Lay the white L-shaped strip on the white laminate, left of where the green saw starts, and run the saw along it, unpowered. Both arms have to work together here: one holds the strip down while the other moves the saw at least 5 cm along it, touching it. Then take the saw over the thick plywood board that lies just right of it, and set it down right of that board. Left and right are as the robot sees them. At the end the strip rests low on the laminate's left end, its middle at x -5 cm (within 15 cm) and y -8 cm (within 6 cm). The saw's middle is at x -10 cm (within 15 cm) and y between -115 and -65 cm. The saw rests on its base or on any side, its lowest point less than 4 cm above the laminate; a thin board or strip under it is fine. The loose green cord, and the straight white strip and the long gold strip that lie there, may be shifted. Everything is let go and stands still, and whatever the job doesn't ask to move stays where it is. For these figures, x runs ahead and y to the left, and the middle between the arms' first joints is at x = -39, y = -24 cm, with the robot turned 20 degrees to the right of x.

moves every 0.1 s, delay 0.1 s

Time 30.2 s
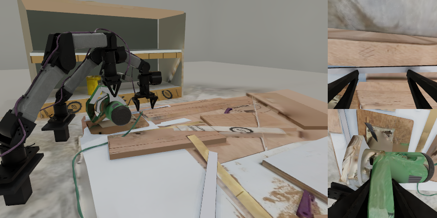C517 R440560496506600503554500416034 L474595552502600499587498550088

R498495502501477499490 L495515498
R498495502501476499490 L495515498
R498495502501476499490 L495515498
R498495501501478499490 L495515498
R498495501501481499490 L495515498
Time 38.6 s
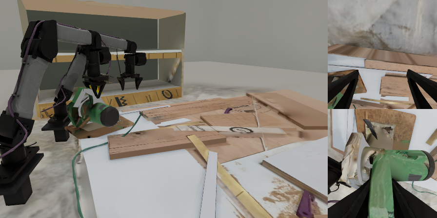C517 R422560487500600499575500434034 L449569570497600496584505553088

R506497500501502498490 L500477498504503497500
R506497500501502498490 L501479499504503496500
R506496500501502498490 L501484499503502497500
R506496500501502498490 L500493500
R506496500501502498490
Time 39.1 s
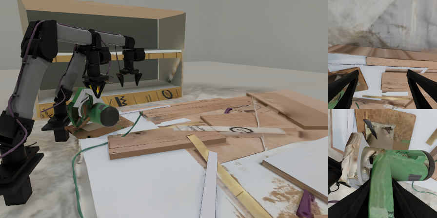C517 R422560487500600499575500434034 L449562569501600499586500551088

R506497500501502498490 L500504501
R506497500501502498490 L500504501
R506496500501502498490 L500504501
R506496500501502498490 L500504501
R506497500501502498490 L500504500
R506496500501502498490 L500504500
R506496500501502498490 L500504500
R506496500501502498490 L500504500
R506497500501502498490 L500504500
R506493500501502498490 L500504500
R506489501501502498490 L500504500
R506486501501502498490 L500503500
R507483502501502498490 L500503501
R509480502501502498490 L501502501
R513477504502502497490 L500502501
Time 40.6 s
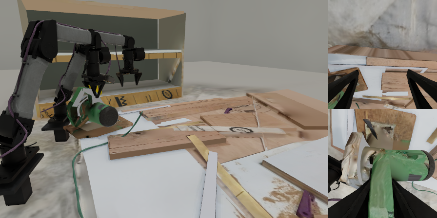C517 R420559486497600498575500434034 L449562569500600499586500551088

R520477506504502496490
R526477508505503494490
R529477506506503493490
R530477502505503492490
R528477491503504493490
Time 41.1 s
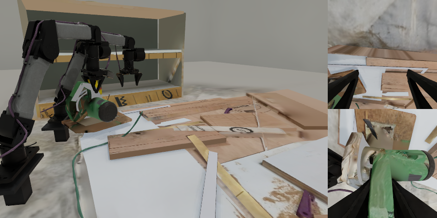C517 R421553487496600500576503435034 L449563569500600499586500551088

R526476482502505493490
R522471474502507493490
R518465467503508492490
R513460459504509491490
R508454453505510490490
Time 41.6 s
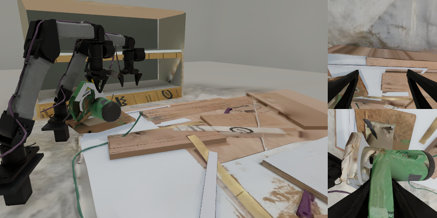C517 R425553484497600500574503433034 L449563569500600499586500551088

R505450450506512489490
R503451451506514489490
R503457454506515489490
R504465458505515490490
R504472461504515490490
